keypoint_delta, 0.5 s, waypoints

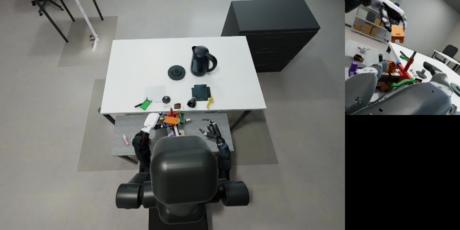R 174 957 343, -96 -4 28, 27 -44 86, 57, tips -2 91 169, -5 167 181, -10 98 117, -31 99 119, -48 100 120. L -61 930 375, 65 72 23, 11 -39 91, 39, tips -7 107 159, -6 170 168, 8 110 110, 33 113 109, 41 114 111. Camera 1092, -1 92 40, 100 2 0

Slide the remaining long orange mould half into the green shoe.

R425506524505489438480487459t500500500i500500500 L511539485534478447542448518t500500500
